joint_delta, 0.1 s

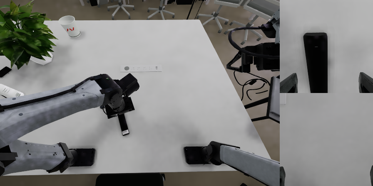R joints -12 78 99 -84 -6 -12, 279 -351 305, 46 1 -89, 2 -100 0, 98. L joints -48 98 66 -57 0 -66, 201 86 63, 1 -2 -100, 31 -95 2, 74. Camera 55 -2 567, 44 -1 -90, -2 -100 0

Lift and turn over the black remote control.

L499499494490500499499
